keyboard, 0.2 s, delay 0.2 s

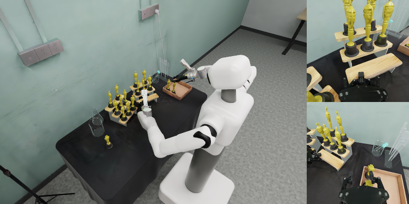R 179 921 1240, -79 50 36, 42 1 91, 48. L -84 1045 1091, -19 37 91, 98 0 20, 0. Camera 1115, 0 69 72, 100 0 0

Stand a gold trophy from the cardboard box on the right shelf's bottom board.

R> d11 f9 w3 x1
